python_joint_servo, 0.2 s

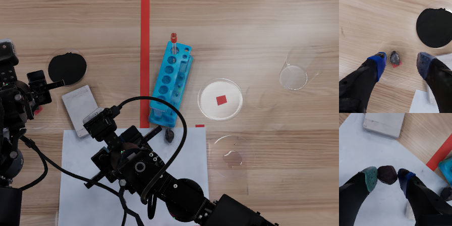R joints 12 5 -56 82 12 -17 -51, 245 76 59, 42 33 -84, 62 -78 0, 26. L joints -14 -19 5 79 -19 15 58, 362 245 87, 52 13 -84, 24 -97 0, 38. Camera 45 -27 899, 30 -1 -95, -3 -100 0
right.servo_j([0.208, 0.085, -0.969, 1.423, 0.203, -0.290, -0.898])
right.gripper.move(0.026)
left.servo_j([-0.237, -0.325, 0.090, 1.386, -0.340, 0.269, 1.006])
left.gripper.move(0.038)

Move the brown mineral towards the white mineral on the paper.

right.servo_j([0.177, 0.163, -0.938, 1.512, 0.220, -0.316, -0.909])
right.gripper.move(0.000)
left.servo_j([-0.189, -0.314, 0.109, 1.452, -0.328, 0.277, 1.014])
left.gripper.move(0.039)
